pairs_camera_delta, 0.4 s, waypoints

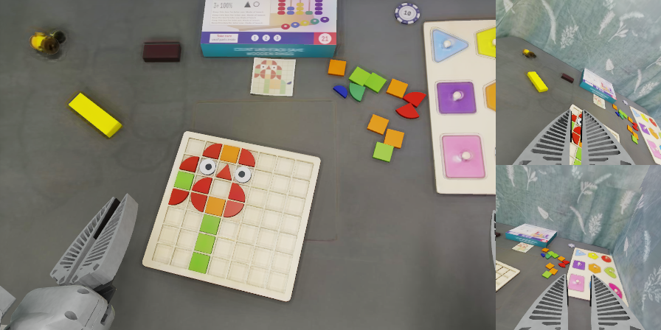R 289 62 437, 7 -73 68, 96 -14 -25, 41. L -155 54 506, 25 -69 68, 83 -20 -52, 17. Camera 623, -9 -28 -96

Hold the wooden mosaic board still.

R: position x=-17 y=-24 z=+27 rotation rx=-2.3 ry=-2.4 rz=+1.1 grip=+1 | L: position x=+12 y=+37 z=+69 rotation rx=+1.7 ry=-18.6 rz=+21.5 grip=+1
